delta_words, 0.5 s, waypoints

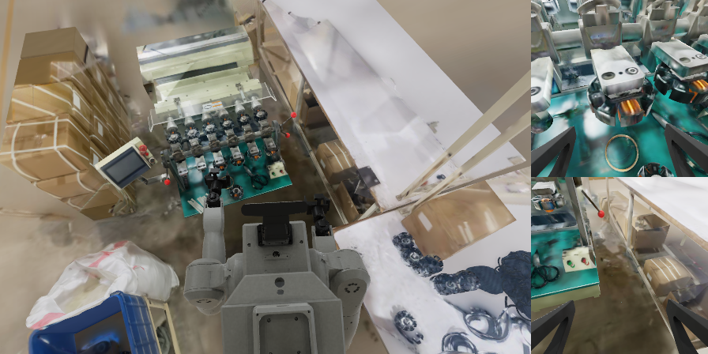R 252 1326 582, -4 37 93, 100 0 5, 90. L -258 1328 728, 1 34 94, 100 -1 0, 88. Camera 1563, 0 88 47, 100 0 0

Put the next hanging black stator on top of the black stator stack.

R close 1 L down 1 away 56 tipaway 0 open 2
